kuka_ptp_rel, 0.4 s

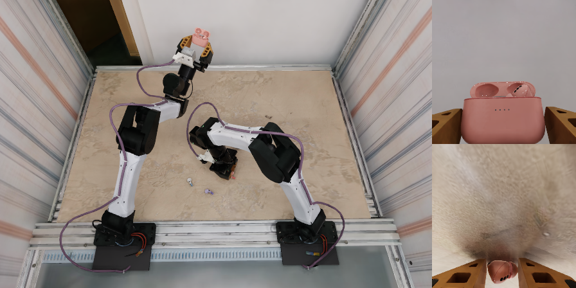R joints 51 127 93 -76 3 -11, 218 -55 13, -17 -31 -93, 88 -47 0, 22. L joints -21 140 97 76 7 -1, 595 53 296, 73 -41 54, -44 -89 -8, 60. Camera -174 0 939, 49 0 -87, -1 -100 0

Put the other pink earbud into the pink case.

R: PTP_REL {A1 0.00, A2 -2.92, A3 -1.08, A4 0.21, A5 0.00, A6 -0.08}
R: GRIP(18.4)
L: GRIP(19.2)
